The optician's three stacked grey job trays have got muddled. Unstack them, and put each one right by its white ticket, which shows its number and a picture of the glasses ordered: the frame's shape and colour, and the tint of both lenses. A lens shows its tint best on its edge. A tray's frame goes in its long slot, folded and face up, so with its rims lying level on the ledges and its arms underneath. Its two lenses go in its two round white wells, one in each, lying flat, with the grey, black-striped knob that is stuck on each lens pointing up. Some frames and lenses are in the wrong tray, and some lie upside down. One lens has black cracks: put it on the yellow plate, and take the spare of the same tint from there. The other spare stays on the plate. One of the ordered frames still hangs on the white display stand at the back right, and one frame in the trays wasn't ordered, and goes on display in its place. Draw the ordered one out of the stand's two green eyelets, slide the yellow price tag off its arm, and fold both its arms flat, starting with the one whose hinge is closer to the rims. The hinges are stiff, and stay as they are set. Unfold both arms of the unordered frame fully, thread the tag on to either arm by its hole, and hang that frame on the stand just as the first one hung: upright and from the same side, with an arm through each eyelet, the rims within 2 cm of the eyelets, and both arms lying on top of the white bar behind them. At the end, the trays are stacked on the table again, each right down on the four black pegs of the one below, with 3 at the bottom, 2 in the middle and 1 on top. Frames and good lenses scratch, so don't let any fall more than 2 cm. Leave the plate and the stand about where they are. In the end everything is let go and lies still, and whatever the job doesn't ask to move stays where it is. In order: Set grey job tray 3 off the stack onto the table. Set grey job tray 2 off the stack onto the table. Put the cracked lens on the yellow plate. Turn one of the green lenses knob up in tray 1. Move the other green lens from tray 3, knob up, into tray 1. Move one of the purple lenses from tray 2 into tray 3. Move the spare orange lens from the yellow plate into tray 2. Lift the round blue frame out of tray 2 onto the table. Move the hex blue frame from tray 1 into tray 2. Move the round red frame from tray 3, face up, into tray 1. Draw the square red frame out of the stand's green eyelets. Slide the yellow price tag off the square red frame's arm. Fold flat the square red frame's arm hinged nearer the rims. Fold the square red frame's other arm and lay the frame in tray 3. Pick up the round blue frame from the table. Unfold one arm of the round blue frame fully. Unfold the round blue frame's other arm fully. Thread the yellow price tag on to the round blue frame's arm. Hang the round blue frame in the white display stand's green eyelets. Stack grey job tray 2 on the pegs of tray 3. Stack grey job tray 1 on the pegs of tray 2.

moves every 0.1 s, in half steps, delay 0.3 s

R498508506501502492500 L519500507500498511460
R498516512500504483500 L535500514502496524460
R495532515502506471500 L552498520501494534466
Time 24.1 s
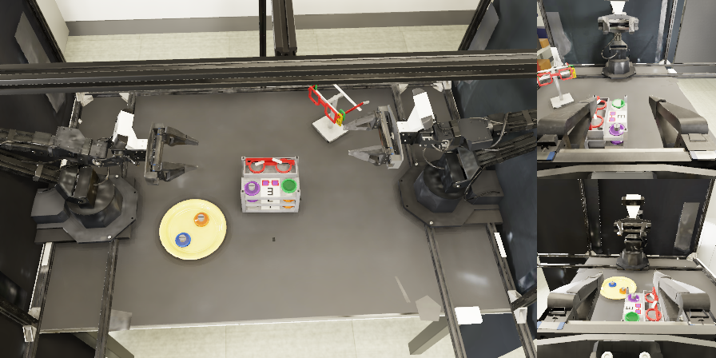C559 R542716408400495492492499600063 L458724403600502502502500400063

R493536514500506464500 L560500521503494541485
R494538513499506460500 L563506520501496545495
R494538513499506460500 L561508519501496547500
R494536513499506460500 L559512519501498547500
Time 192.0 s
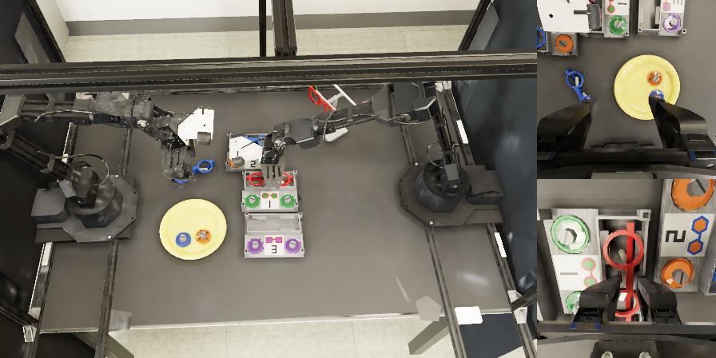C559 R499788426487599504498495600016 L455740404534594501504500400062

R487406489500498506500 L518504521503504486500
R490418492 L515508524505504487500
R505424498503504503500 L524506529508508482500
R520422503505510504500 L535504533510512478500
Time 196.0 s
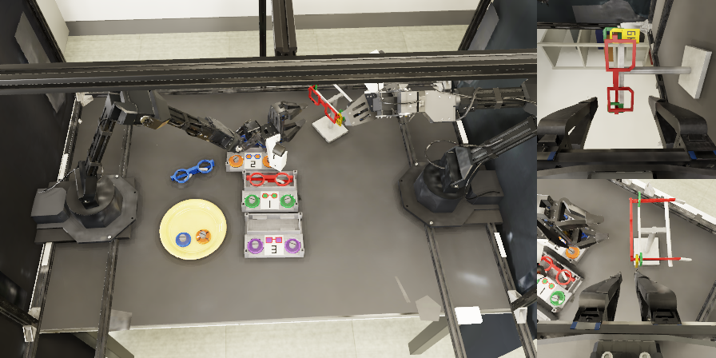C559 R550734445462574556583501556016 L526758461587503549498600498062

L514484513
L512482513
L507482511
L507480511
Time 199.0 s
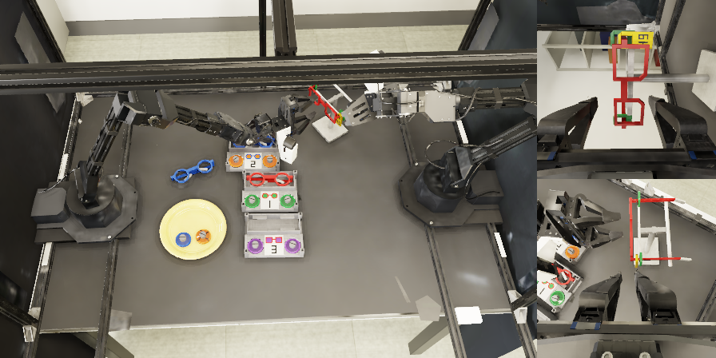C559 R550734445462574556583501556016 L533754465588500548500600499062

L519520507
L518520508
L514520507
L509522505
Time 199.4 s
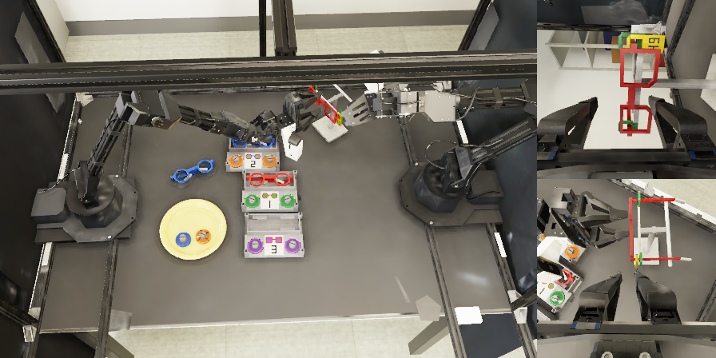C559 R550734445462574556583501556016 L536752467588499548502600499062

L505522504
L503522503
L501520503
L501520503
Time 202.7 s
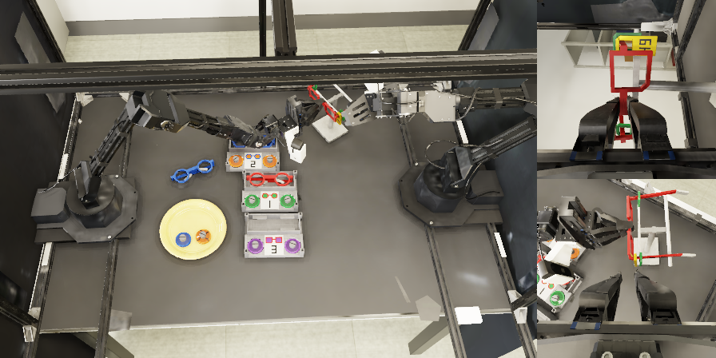C559 R550734445462574556583501556016 L537754468586488549510599507007

L483500477501502496494
L483496477
L484492478
L488488485
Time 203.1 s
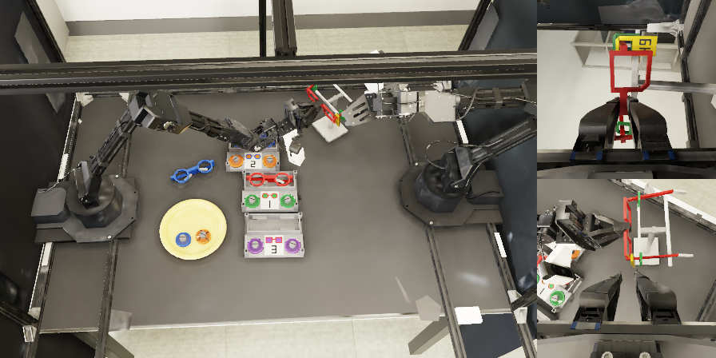C559 R550734445462574556583501556016 L536755467586483548514599509007

L493488495
L497492501
L499492504
L499490504
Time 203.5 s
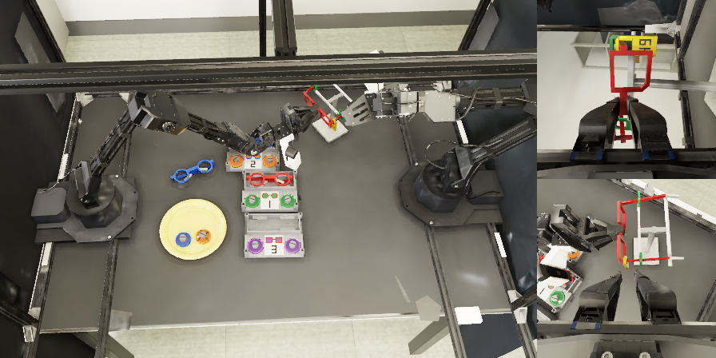C559 R550734445462574556583501556016 L534756465586483548514599510007

L497492501
L499492504
L497492503
L497492503
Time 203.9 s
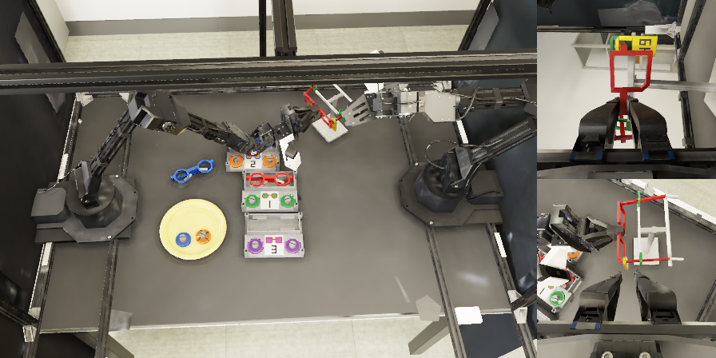C559 R550734445462574556583501556016 L534756464586483548514599510007

L499492502
L499494502
L500494500
L500494500
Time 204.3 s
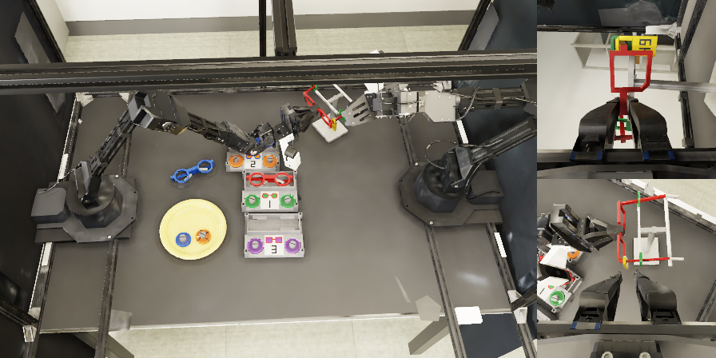C559 R550734445462574556583501556016 L534756464586483547514599509007

L499496502
hold
hold
hold
hold
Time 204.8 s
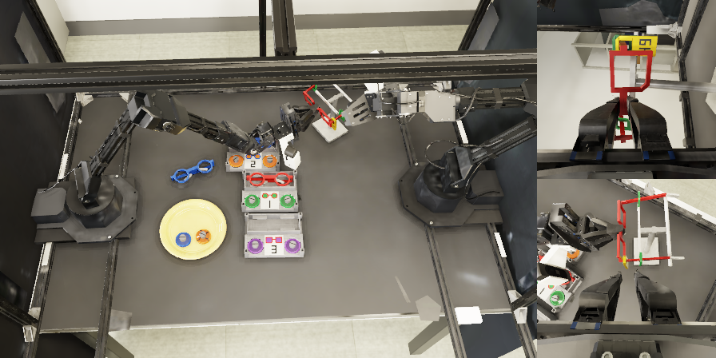C559 R550734445462574556583501556016 L534755465586483547515598509007

L496500492
L494500487497500503494
L489504483495500507494
L483508481495498509494
L481508476495500507494
L480512472498500506494
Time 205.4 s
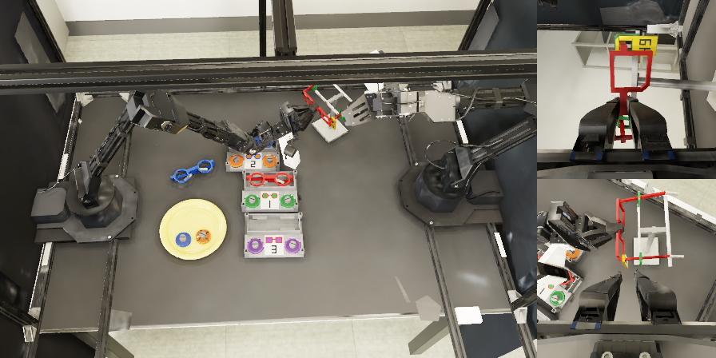C559 R550734445462574556583501556016 L533755465586483548514599509007

L479510469
L480510472499502504494
L482512473
L488508479
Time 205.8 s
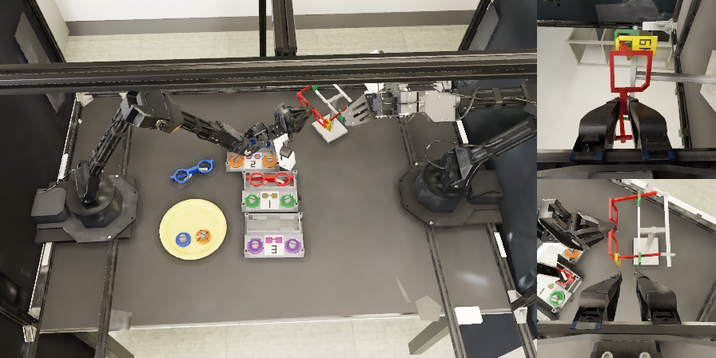C559 R550734445462574556583501556016 L529755463586487550512599506007

L490508482
L488510479
L489510477499502504494
L493508478
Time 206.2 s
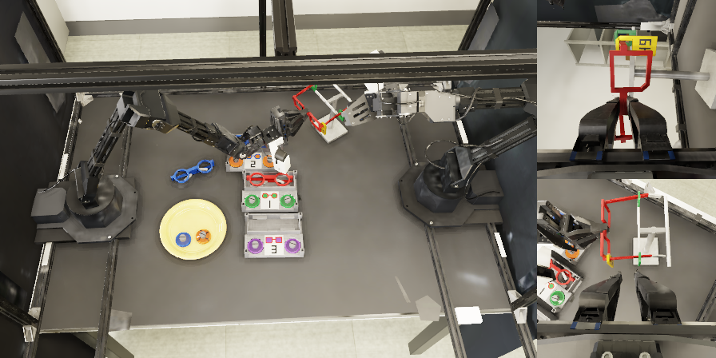C559 R550734445462574556583501556016 L526756461586488549511599506007

L496512488
L499508496
L499508496
L499510496
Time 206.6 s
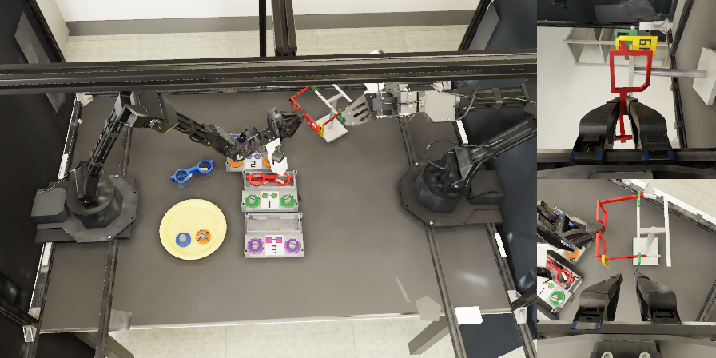C559 R550734445462574556583501556016 L525756460586488550510599505007

L500508494
L501508492
L499510496
L499512496
L500510494
L499510497
L499506497
L499506496
L501504498
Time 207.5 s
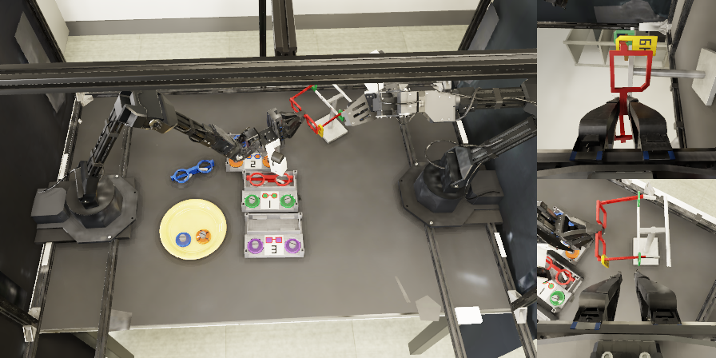C559 R550734445462574556583501556016 L525756459586489549510599505007

hold
hold
hold
hold
hold
hold
L501504498
L501504498
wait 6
L494504498
L489502496
L485500488502502501494
L483494483
L481488483
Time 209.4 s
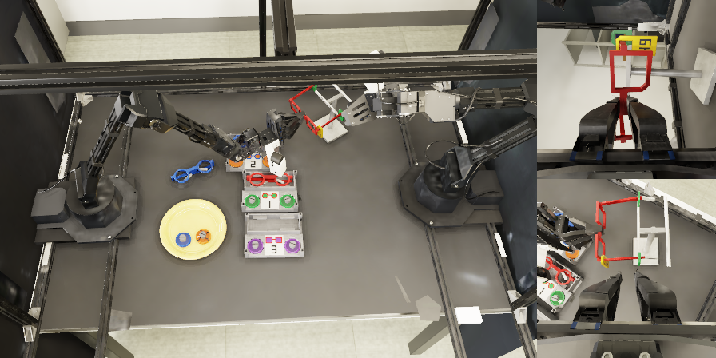C559 R550734445462574556583501556016 L524757459586490549509599505007

L479484482
L476486483
L476484483
L478486484
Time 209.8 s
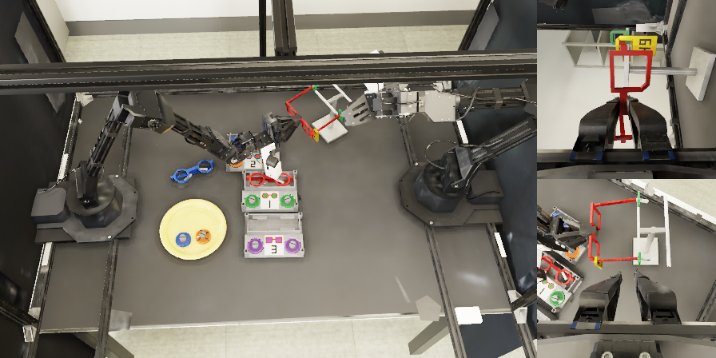C559 R550734445462574556583501556016 L521758457587490548509599506007

L481486487
L482490490
L487486494
L487484495
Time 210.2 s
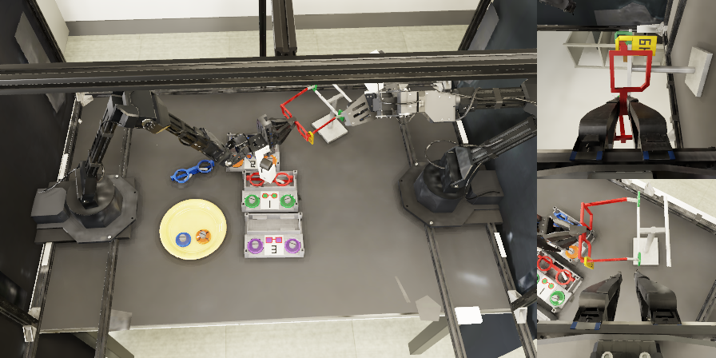C559 R550734445462574556583501556016 L518757454587490548508599506007

L485488495
L484486492
L489488496
L494486498
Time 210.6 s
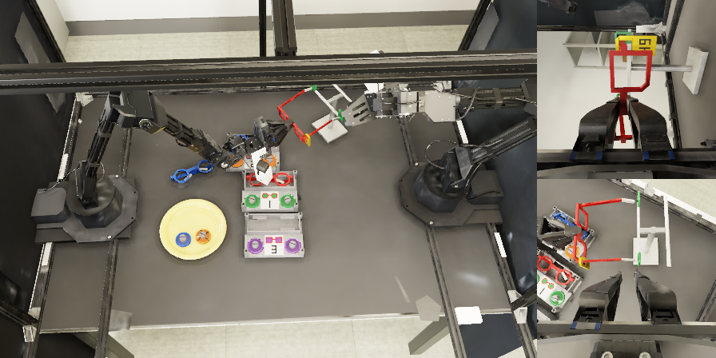C559 R550734445462574556583501556016 L516757452587490548508600505007

L496488499
L498488499
L498488499
L497492501
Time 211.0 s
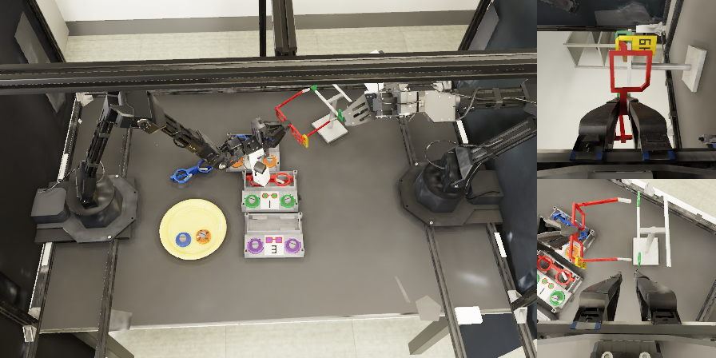C559 R550734445462574556583501556016 L514757452587490548508600506007

L497494501
hold
hold
hold
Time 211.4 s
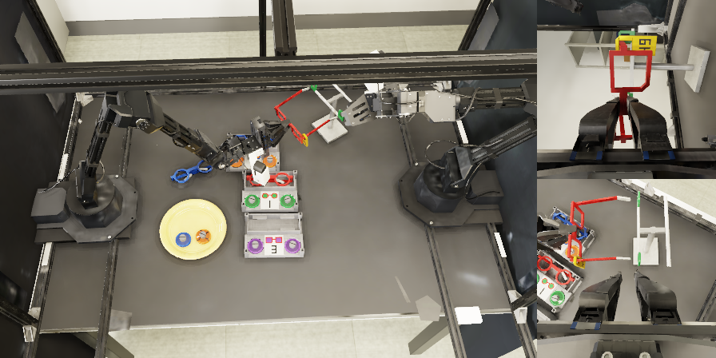C559 R550734445462574556583501556016 L514756451587489548509599506007

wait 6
R494502498492494506511 L486498491
R491506497485490512511 L471496481499502502494
R486508493479486522507 L456482468499498504494
R482512485477482528500 L449470457497492503494
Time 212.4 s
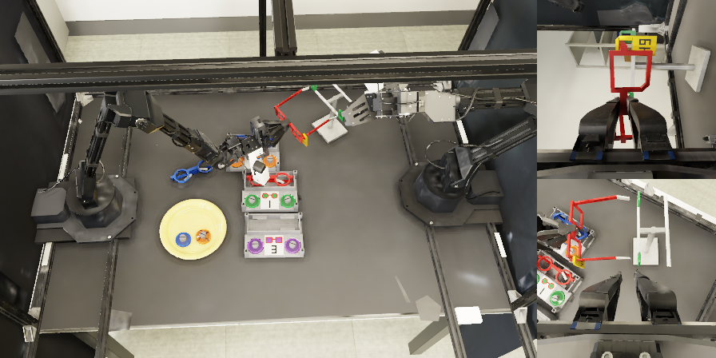C559 R550734445462574555583501556019 L513756451587489548509599506007

R485508488485486520500 L468476465497494503494
R484510486486488521500 L470474464497492503494
R481510483487486525500 L462466468496488505494
R483508488490488522500 L468468470497490503494
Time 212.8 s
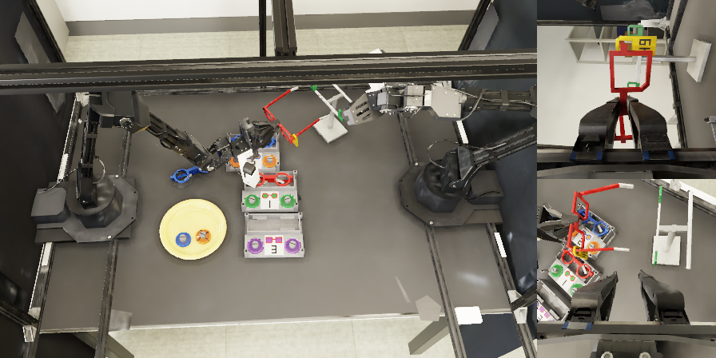C559 R547735443447574543576517563027 L506751447586490550508600505007

R482510485489488526500 L472474465496492505494
R476512479488484534500 L468474470496490505494
R469518474489484538500 L478484478496492505494
R466522475490488541500 L490498486
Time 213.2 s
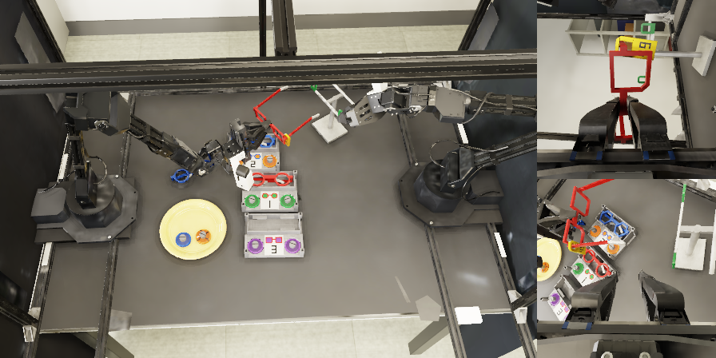C559 R544736440434568533566531568027 L500745442583492556507600504007

R464520469492490540500 L499510497
R464518464496490541500 L501512498
R464518462502492537500 L503510497
R466518465508496530500 L503510497
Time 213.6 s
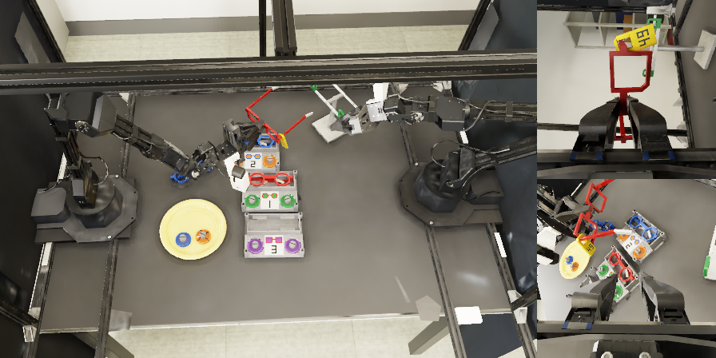C559 R538739435418552522550548572027 L496741439580494560506600503007

R470516470514504526500 L504510495
R471522473516512520500 L503510497
R468514476520518515500 L503510497
R467508478525520513500 L503504499
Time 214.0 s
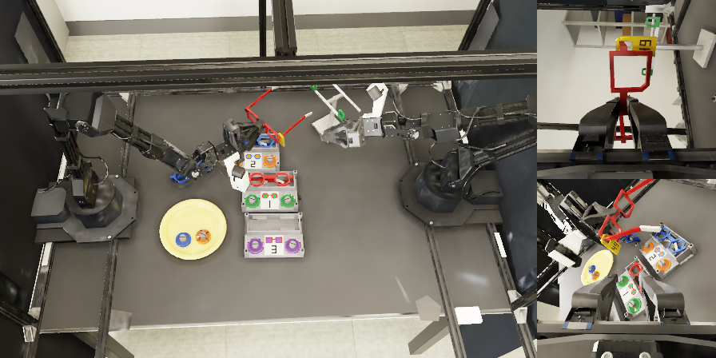C559 R532741429407532519534553577027 L496741439580494560505600502007

R471508479532524507500
R471504481537526504500
R476506483536528500500
R480506485535530497500
